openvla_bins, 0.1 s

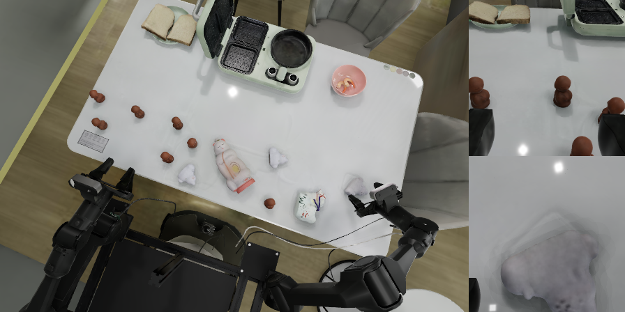R 453 127 875, -26 -37 89, 90 -42 9, 83. L -340 34 752, 35 -80 49, 93 36 -8, 56. Camera 944, 0 -21 -98

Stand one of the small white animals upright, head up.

128 128 129 128 128 127 255 128 128 128 128 128 128 172
